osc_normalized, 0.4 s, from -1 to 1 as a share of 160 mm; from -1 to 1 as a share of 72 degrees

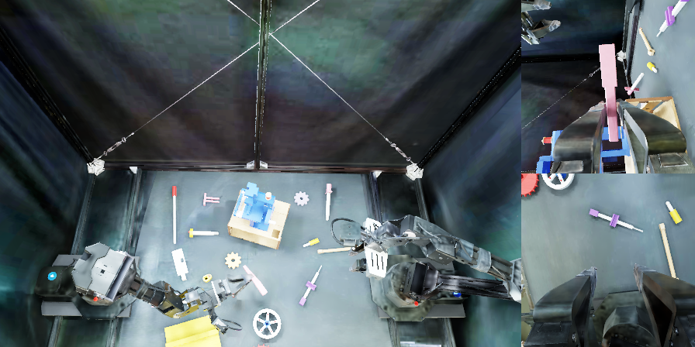R 26 -255 253, -12 39 -91, 97 -14 -19, 37. L 3 18 137, 35 -94 -2, -1 2 -100, 9. Camera -214 21 1231, 45 -3 -89, 0 -100 3

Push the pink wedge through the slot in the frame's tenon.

[0.111, 0.026, 0.071, 0.345, -0.186, 0.068, -0.27, -0.007, 0.004, -0.006, 0.001, 0.004, -0.002, 1.00]
